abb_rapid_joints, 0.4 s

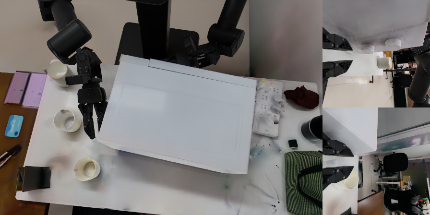R joints 3 -23 26 -129 -36 36 -30, 491 -60 188, 89 28 -36, 26 -96 -11, 24. L joints 46 23 -1 -114 -6 -22 -51, 177 68 79, 34 -89 -31, -94 -32 -10, 25. Camera 561 173 915, -27 -5 -96, -20 98 0
T_ROB_R: MoveAbsJ [2.8,-23.1,26.1,-128.6,-35.7,36.1,-29.6], vmax, fine, tool0;
T_ROB_R: g_MoveTo 24.1;
T_ROB_L: MoveAbsJ [46.3,23.3,-0.6,-113.8,-5.8,-22.5,-50.8], vmax, fine, tool0;
T_ROB_L: g_MoveTo 25.2;

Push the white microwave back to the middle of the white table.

T_ROB_R: MoveAbsJ [1.2,-22.8,26.9,-128.6,-37.8,36.5,-26.5], vmax, fine, tool0;
T_ROB_R: g_MoveTo 28.4;
T_ROB_L: MoveAbsJ [44.8,22.1,0.7,-116.0,-5.1,-20.5,-47.6], vmax, fine, tool0;
T_ROB_L: g_MoveTo 28.2;
